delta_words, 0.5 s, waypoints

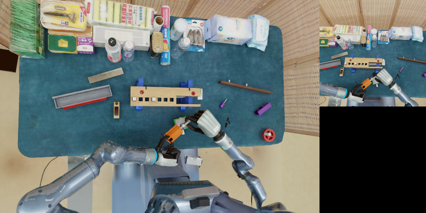R 283 802 -38, -77 62 -11, -51 -51 69, 15, tips -16 99 111, -35 113 138, -40 78 98, -55 78 85, -68 79 71. L 201 785 -108, 40 57 72, 52 51 -69, 35, tips -6 97 118, 12 125 148, 17 79 86, 33 80 75, 51 81 70. Camera 948, 20 98 4, 98 -20 0

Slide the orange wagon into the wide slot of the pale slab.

R up 1 tipaway 0 close 15 L tipaway 0 open 21t501495507i500503501l500500500
